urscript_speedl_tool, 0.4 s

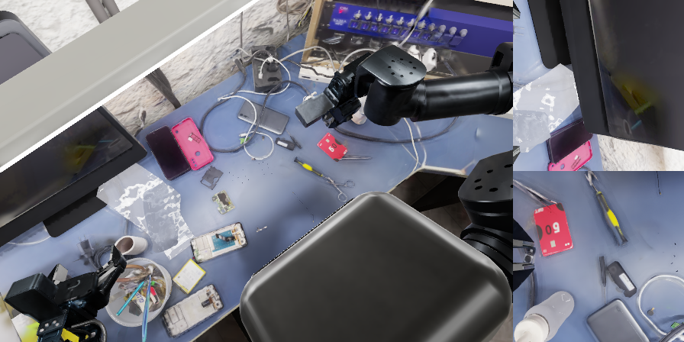R 203 726 347, 0 100 0, -52 0 86, 16. L -347 631 -1, -25 57 78, 95 -2 32, 107. Camera 853, 0 96 27, 100 0 0

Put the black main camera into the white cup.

speedl(in_tool([-0.113, -0.005, 0.002, 0.00, 0.00, 0.00]), a=5) # right
rq_move(255) # right
speedl(in_tool([0.000, 0.000, 0.000, 0.00, 0.00, 0.00]), a=5) # left
rq_move(0) # left
